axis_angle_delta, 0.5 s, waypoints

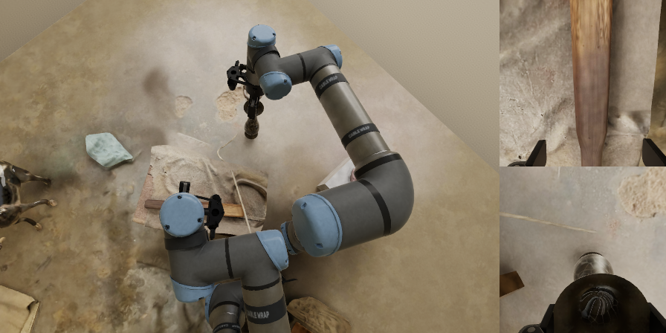R 523 -243 206, -15 21 -97, 56 -79 -25, 78. L 400 169 343, 21 19 -96, -67 74 -1, 87. Camera 266 14 1059, 12 -11 -99, -68 -74 0

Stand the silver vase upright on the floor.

right position: 0.0 -0.1 -1.5; rotation: -0.82 -0.58 -0.05 13.8; gripper: 3.8
left position: 0.0 0.0 2.5; rotation: -0.46 -0.88 -0.13 0.1; gripper: 8.7
